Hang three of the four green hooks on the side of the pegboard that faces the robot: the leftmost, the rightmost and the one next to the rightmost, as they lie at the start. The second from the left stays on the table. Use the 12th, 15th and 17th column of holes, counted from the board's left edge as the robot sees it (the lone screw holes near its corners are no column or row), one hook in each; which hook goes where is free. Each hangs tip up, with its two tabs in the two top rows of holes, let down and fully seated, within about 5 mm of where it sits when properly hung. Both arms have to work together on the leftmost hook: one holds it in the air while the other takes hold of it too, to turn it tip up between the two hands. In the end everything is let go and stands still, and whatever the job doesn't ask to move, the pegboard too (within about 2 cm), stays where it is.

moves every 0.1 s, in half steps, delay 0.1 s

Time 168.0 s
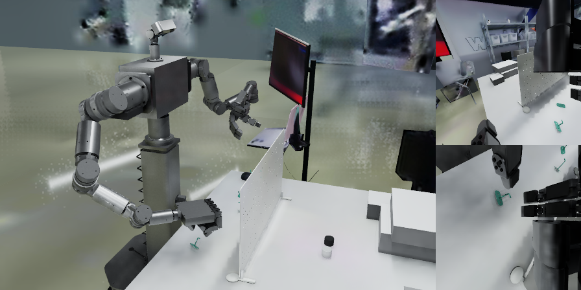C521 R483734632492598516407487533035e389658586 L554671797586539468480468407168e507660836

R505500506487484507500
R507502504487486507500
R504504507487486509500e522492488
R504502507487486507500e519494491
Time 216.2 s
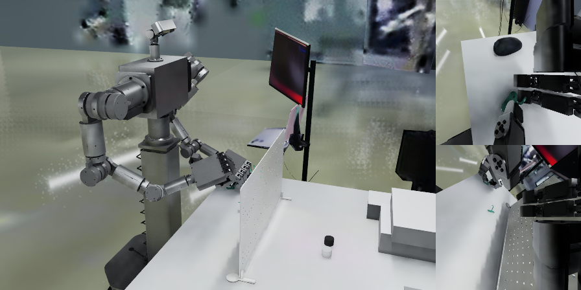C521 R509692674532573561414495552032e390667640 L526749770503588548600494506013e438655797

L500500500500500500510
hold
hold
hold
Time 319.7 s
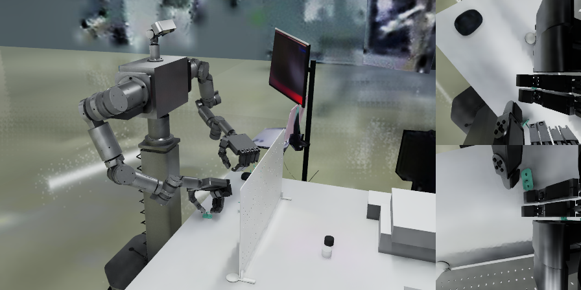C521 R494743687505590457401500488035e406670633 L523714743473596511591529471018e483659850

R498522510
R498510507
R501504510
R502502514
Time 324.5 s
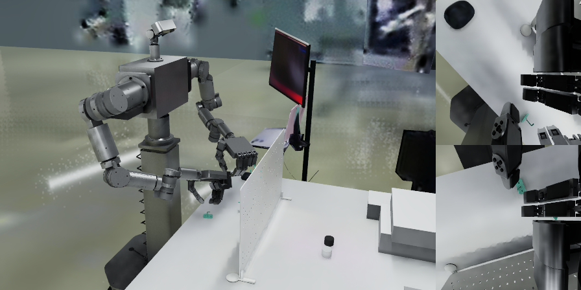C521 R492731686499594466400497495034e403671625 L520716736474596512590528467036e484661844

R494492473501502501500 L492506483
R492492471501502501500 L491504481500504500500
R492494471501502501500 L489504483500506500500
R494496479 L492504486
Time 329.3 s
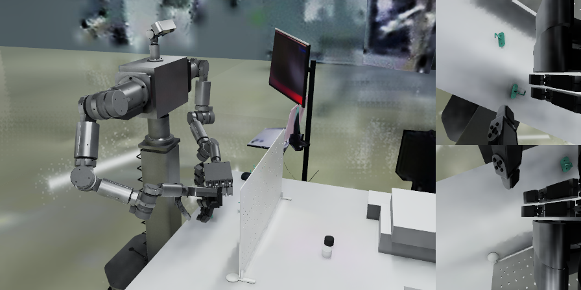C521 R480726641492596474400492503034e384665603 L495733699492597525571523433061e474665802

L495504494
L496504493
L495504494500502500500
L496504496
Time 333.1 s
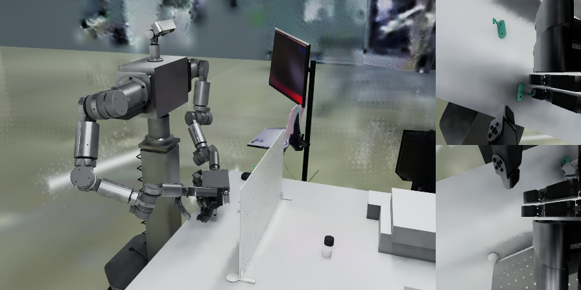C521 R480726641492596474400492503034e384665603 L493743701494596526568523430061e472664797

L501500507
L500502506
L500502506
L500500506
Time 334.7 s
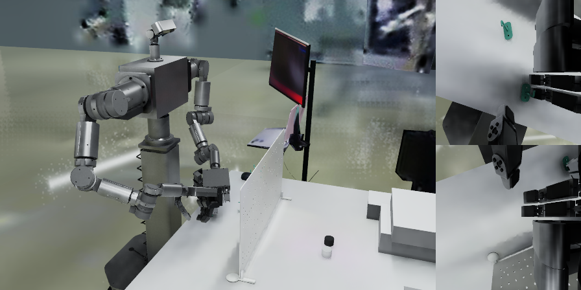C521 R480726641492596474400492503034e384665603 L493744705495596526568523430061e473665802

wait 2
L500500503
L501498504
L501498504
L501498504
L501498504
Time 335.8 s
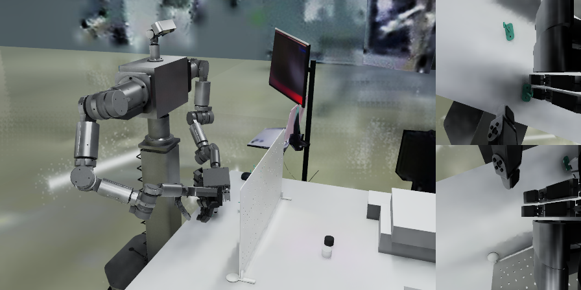C521 R480726641492596474400492503034e384665603 L494743706494596526568523430061e473666804

L500500506
L500500506
L500500506
L500498503
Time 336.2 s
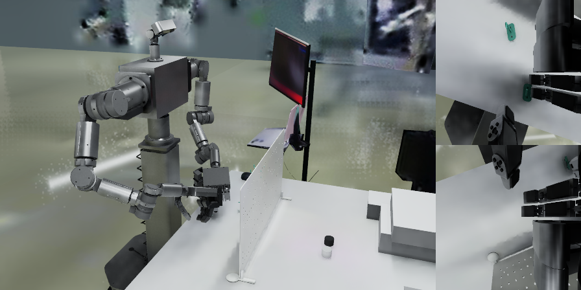C521 R480726641492596474400492503034e384665603 L493743707494596526568523430061e473666805

hold
hold
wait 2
L506456503
L510414507
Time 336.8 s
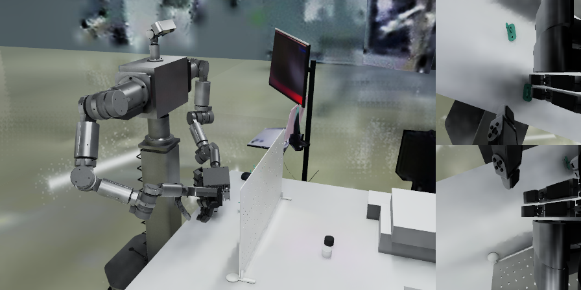C521 R480726641492596474400492503034e384665603 L493739708492596526568525431061e476666809

L522410521497492500500
L530424532496480501500
L541438547497472503487
L546446555496468504487
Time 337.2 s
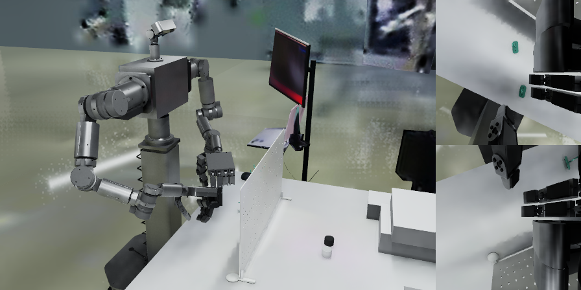C521 R480726641492596474400492503034e384665603 L499721713485596522576525440054e487665824

L538468544497480500481e558472556
L520488528499490501486e529484531
L518492522500492500495
L518492522500492503500
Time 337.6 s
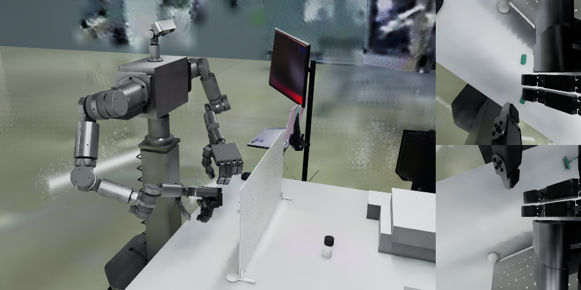C521 R480726641492596474400492503034e384665603 L505717721482597519583525450035e496661834

L515492522500494503500e495496521
L519492520499492501500e489498521
L515492519497490503500
L512496516500494500500
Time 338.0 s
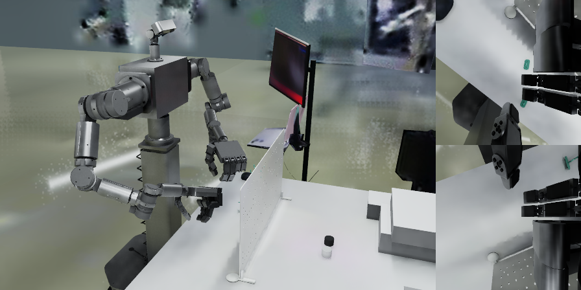C521 R480726641492596474400492503034e384665603 L509715725479596517585526454035e496660839

L512496516500494500486
L516496520499494501486
L519498523500492503495
L519498523500492503500
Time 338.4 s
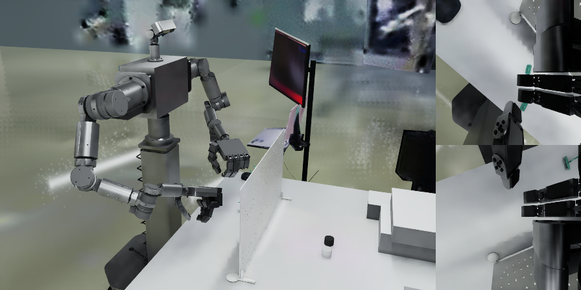C521 R480726641492596474400492503034e384665603 L512715729478596515587527458021e495659842

L516498520499494501500e485500517
L519498520500492500500
L516498520500492500500
L512498516e487500512
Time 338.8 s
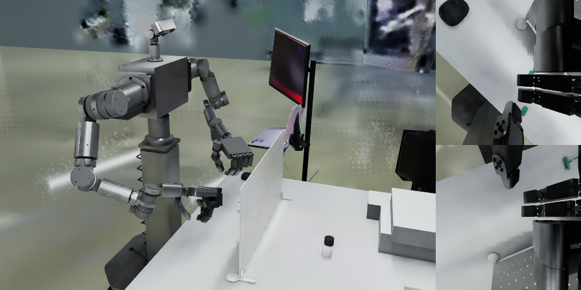C521 R480726641492596474400492503035e384665603 L516714733476596513589527463021e493658845

L512500516499496501500
L512500516
L512500516500496500500e495496510
L512500513500494500500e500496508
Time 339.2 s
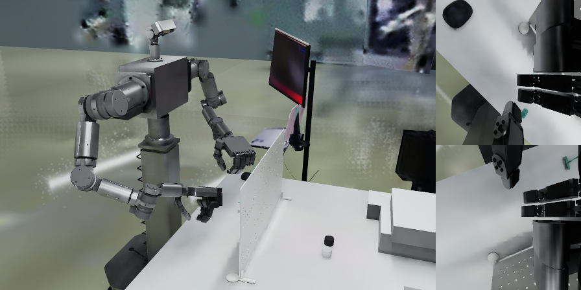C521 R480726641492596474400492503035e384665603 L518714737474596512590528466021e490658848

L511500512
L508500509
L508500509500498500500
L507500510499496501500
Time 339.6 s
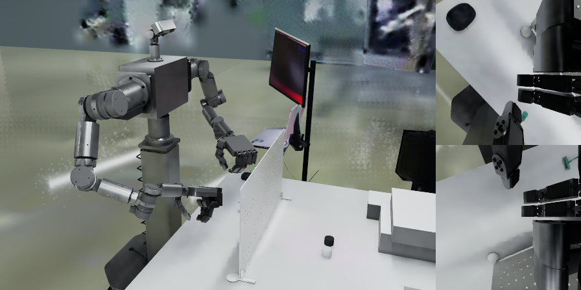C521 R480726641492596474400492503035e384665603 L520714739474596511590528467021e489658849

L505500509
L507500507
L505500506500498500500
L505500506
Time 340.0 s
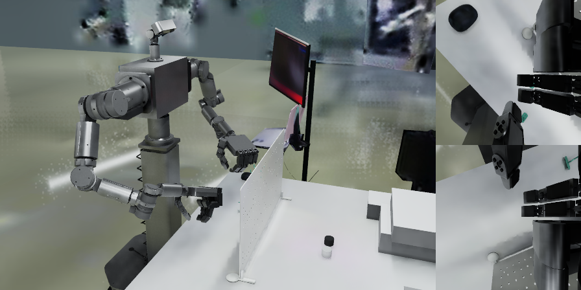C521 R480726641492596474400492503035e384665603 L521714740473596511590529468021e487658850

L504500504
L504500504
L504500504500498500500
L504500504
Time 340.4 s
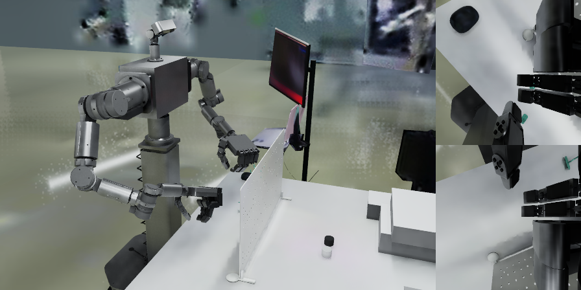C521 R480726641492596474400492503035e384665603 L522714741473596510591529469021e487658850

hold
L503500503e486506497
L504500504500498500500e483506497
L501498504
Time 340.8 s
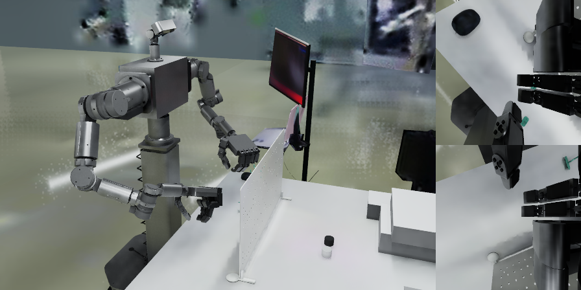C521 R480726641492596474400492503035e384665603 L523714742474596511591528470021e485659850

L501500504
L503500503
L503500503499498501500
L504500504e483506497
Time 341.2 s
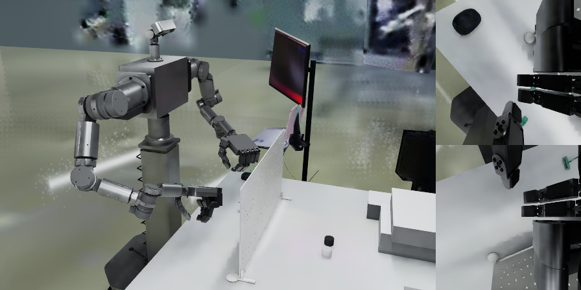C521 R480726641492596474400492503035e384665603 L524714743473596510591529471021e484659850

hold
hold
hold
Le507496502
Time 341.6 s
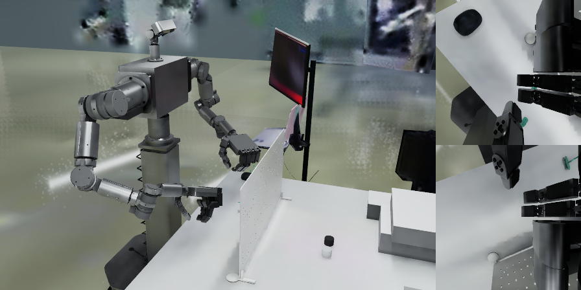C521 R480726641492596474400492503035e384665603 L524714743473596510591529471021e481660850

Le511496503
L496500498
hold
hold
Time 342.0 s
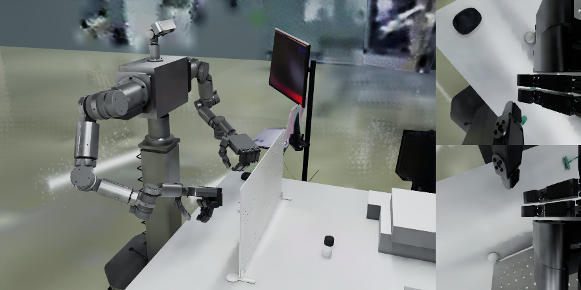C521 R480726641492596474400492503035e384665603 L524714743473596509591529471021e481660850

Re499500501
R499502501e499500501
R496506501500502503500e500500503
R496508501498502504500e500502503
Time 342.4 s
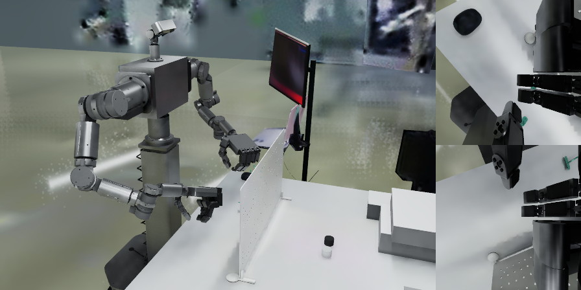C521 R480726641491596474400492503035e384665603 L524714743473596510591529471021e481660850

R497510503496502504500e501502504
R494512503496502504500e501502504
R494514503496504507500e500502506
R494516503494504508500e501502507
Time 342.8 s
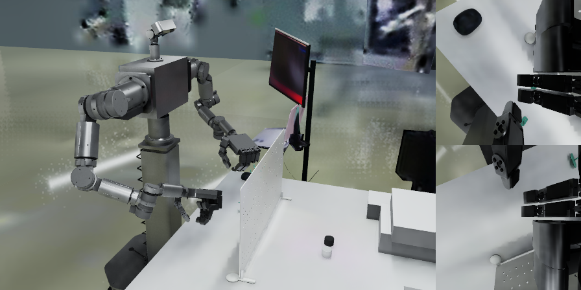C521 R478729642485595471401487506035e384665604 L524714743473596510591529471021e481660850

R496514501494504505500e500502508
R496516501493506504500e498502510
R494518503491508505500e498502510
R494516503493508507500e501504510
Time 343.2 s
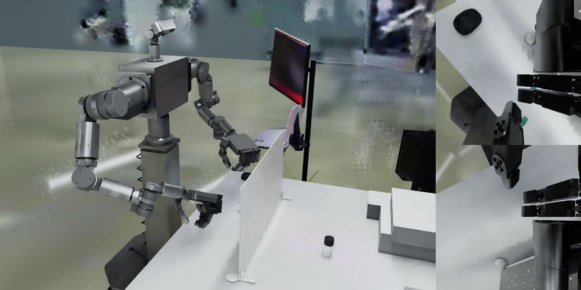C521 R478733642480592467402483512035e385666606 L524714743473596510591529471021e481660850

R497516500491510505500e502504511
R501516499490510504500e502504511
R503514500490510504500e504504513
R506512500490512501500e502504514
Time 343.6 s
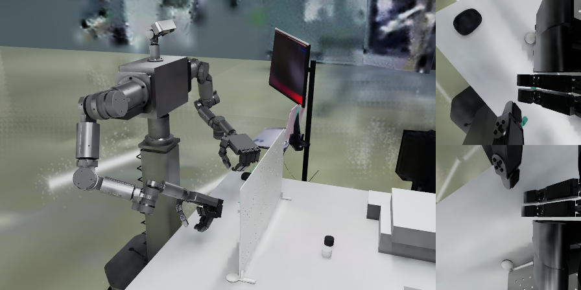C521 R477736642473589462404480521035e385667609 L524714743473596510591529471021e481660850

R507510499490512498500e501504516
R510506499492512500500e501504516
R513504499492514497500e504504516
R518500499490514493500e501504516
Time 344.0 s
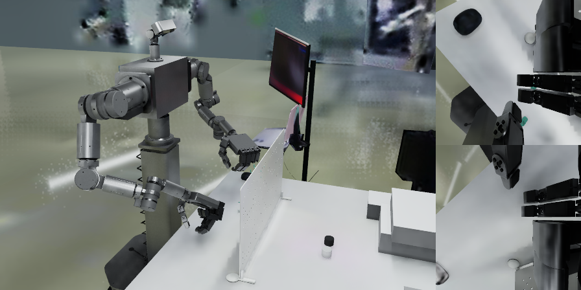C521 R479738641470587460406482530035e385667611 L524714743473596510591529471021e481660850

R520498501492514491500e502504517
R524494502493514490500e501504518
R527490502493512487500e501504518
R530486505495510486500e501502518
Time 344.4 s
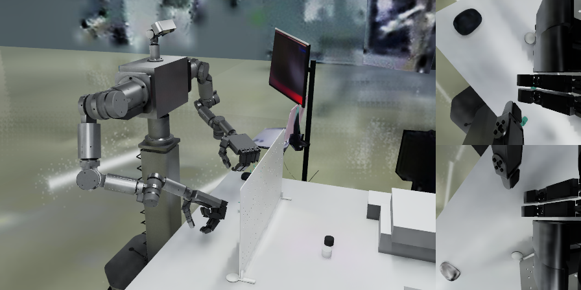C521 R485737641473586458410493542035e386668615 L524714743473596510591529471021e481660850

R531482507496510484500e501502518
R534476510496510481500e501502518
R535472514496508479500e502502520
R538468517496504479500e502502520
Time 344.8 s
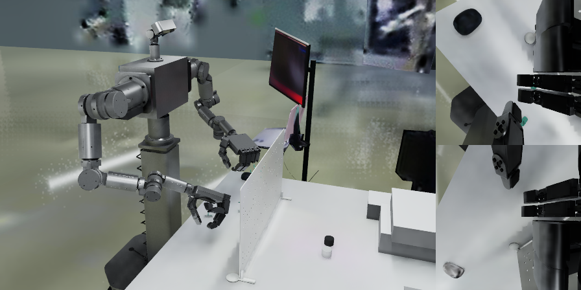C521 R492732643482589457413506549035e386669619 L524714743473596510591529471021e481660850

R539466521499502479500e502502520
R537462525501502477500e502502520
R534460531502500476500e501500518
R533458535502496476500e502500517
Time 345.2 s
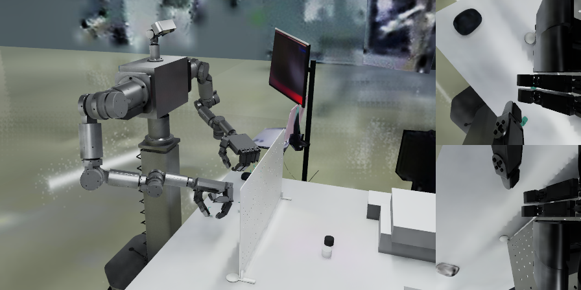C521 R500723648497591458416521551035e386669624 L524714743473596510591529471021e481660850

R531456539502492476500e502500517
R530454541501490477500e499500523
R527452543499490479500e501498527
R521454549501486480500e498498527
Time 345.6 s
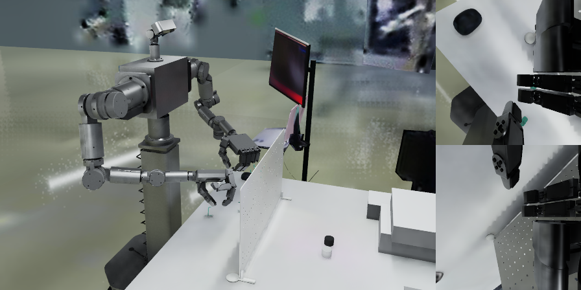C521 R506715656514590460417533546035e387669626 L524714743473596510591529471021e481660850

R517458553502484482500e499498523
R514460550498484483500e501498521
R507466557502482487500e501498521
R502470555500480489500e499498520
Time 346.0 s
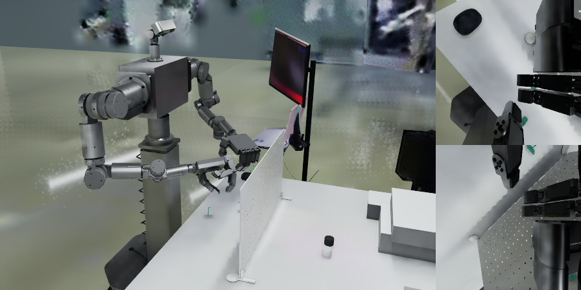C521 R509706669531588464417544535035e387669632 L524714743473596510591529471021e481660850

R500474555499478490500e501498521
R495480554499478493500e501496521
R491486549497480497500e499496520
R487492548496480498500e501496518
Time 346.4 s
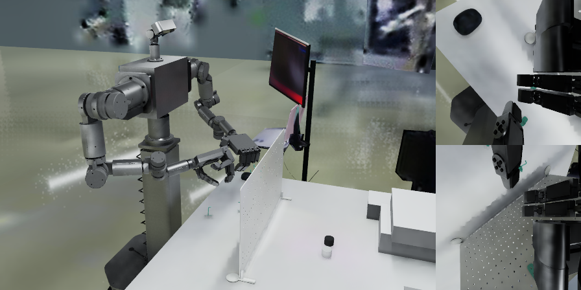C521 R508701680541586470415548521035e387668636 L524714743473596510591529471021e481660850

R484496545494480500500e501496518
R482502539496482504500e501496518
R482506533494482505500e501496518
R481510529493484507500e502496517
